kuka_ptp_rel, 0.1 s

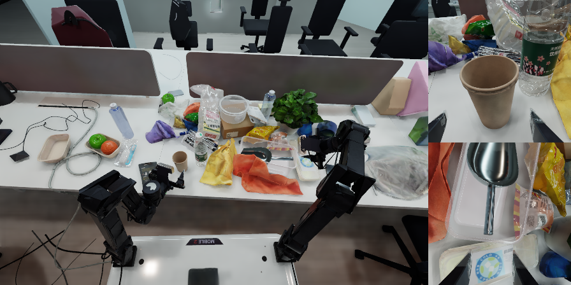R joints -33 102 94 -72 -31 -120, 354 -428 176, 39 37 -84, 92 -10 39, 39. L joints -29 101 11 81 -8 -1, 331 143 80, 92 -35 -18, -36 -93 -1, 81. Camera -128 -14 840, 63 -3 -78, -3 -100 2

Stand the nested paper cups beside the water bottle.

R: GRIP(39.7)
L: PTP_REL {A1 -0.12, A2 -0.90, A3 -0.61, A4 -0.26, A5 -0.11, A6 -0.02}
L: GRIP(81.9)
